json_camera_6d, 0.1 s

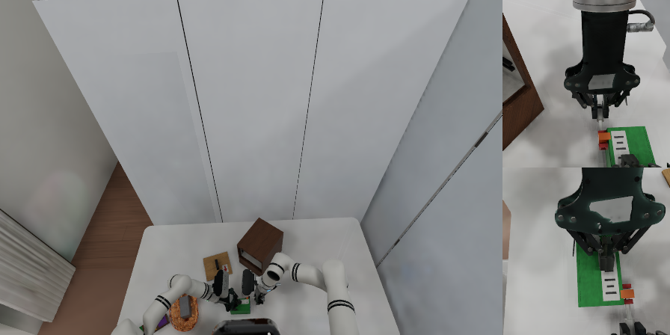R 25 577 1141, -21 68 71, -3 -73 69, 9. L -55 587 1115, 64 52 57, 2 72 -69, 0. Camera 1271, -3 -69 -72
{"right": {"position": [0.025, 0.577, 1.141], "rotation": [-0.978, -0.123, -0.170, -0.028, -0.726, 0.687], "gripper": 0.009}, "left": {"position": [-0.055, 0.587, 1.115], "rotation": [0.764, -0.458, -0.454, 0.025, 0.725, -0.689], "gripper": 0.000}}

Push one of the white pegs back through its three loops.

{"right": {"position": [0.018, 0.577, 1.140], "rotation": [-0.978, -0.124, -0.170, -0.027, -0.727, 0.686], "gripper": 0.000}, "left": {"position": [-0.057, 0.589, 1.116], "rotation": [0.770, -0.455, -0.448, 0.024, 0.722, -0.691], "gripper": 0.000}}
